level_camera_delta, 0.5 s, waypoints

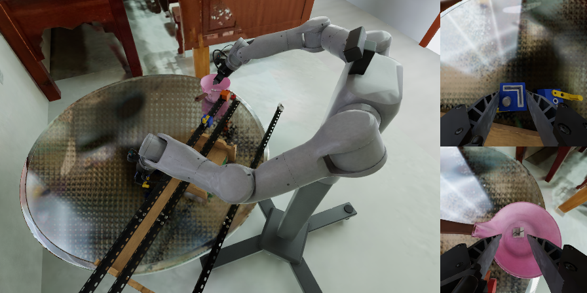R -23 815 1089, -49 83 25, 42 -3 91, 46. L -316 859 536, -46 87 15, 22 -5 97, 42. Camera 940, 0 78 62, 100 0 0

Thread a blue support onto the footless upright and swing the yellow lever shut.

R499488420519492519496 L542459544513506493458
